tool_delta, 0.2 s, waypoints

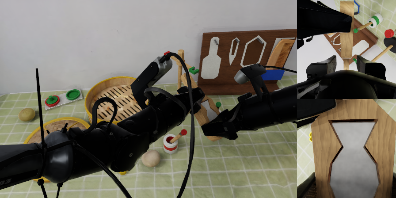R 122 370 291, -64 70 30, 68 35 64, 60. L 72 329 332, 64 29 71, -58 79 20, 41. Camera 539, -5 70 71, 100 7 0

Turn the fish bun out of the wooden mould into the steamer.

R500500500500500500489 L499502508499501500499
